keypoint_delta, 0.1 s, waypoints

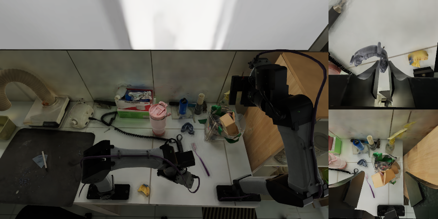R 294 533 430, 2 55 83, 100 -1 -2, 87. L -6 877 238, 7 100 -1, -43 3 -90, 18. Camera 956, -1 82 57, 100 1 0

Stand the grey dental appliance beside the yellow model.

R500500500 L500527431504499513497500475
